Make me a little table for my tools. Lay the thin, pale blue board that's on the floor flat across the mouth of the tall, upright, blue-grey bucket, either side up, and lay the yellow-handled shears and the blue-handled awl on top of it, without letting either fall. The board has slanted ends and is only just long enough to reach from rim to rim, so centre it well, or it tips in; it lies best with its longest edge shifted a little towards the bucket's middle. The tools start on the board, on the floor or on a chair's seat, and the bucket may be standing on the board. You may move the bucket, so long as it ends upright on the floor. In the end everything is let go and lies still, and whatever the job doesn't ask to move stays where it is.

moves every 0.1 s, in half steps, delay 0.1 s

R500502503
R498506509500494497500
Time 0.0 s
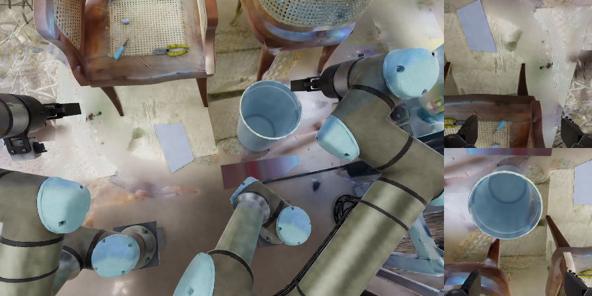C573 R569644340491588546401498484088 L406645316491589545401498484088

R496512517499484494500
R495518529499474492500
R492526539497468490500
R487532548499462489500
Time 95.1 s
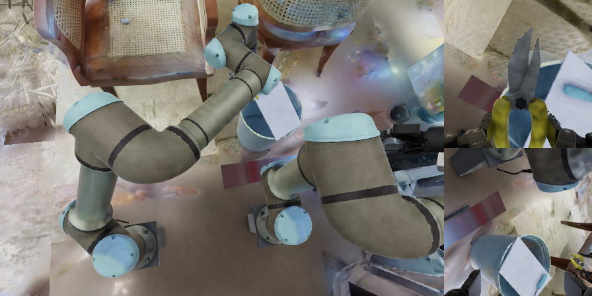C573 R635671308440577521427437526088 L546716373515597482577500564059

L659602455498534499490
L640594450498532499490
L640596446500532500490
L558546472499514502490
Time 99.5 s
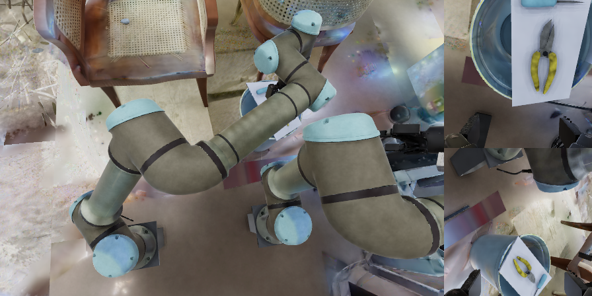C573 R635671308440577521427437526088 L569697352509597477592501540085

hold
hold
hold
hold
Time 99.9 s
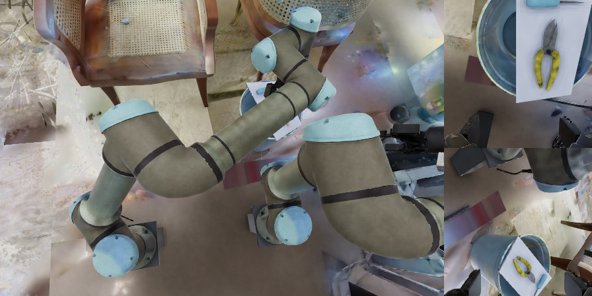C573 R635671308440577521427437526088 L568695352509597477592500540085

hold
hold
hold
hold
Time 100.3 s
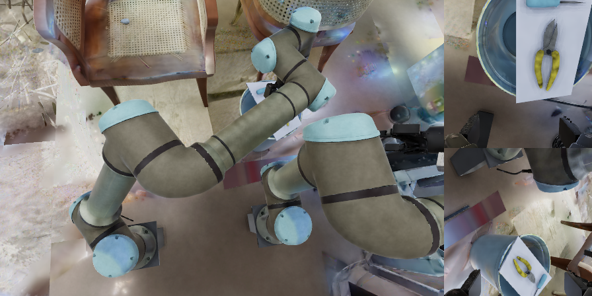C573 R635671308440577521427437526088 L568695352509597477592500540085

hold
hold
hold
hold
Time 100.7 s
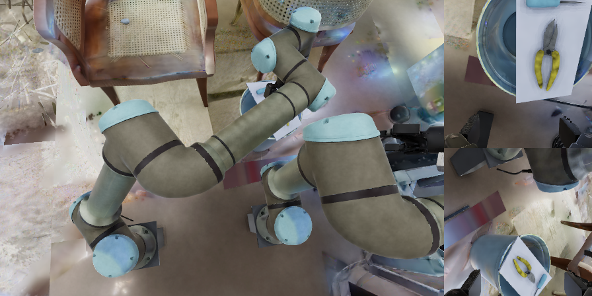C573 R635671308440577521427437526088 L568695352509597477592500540085

done
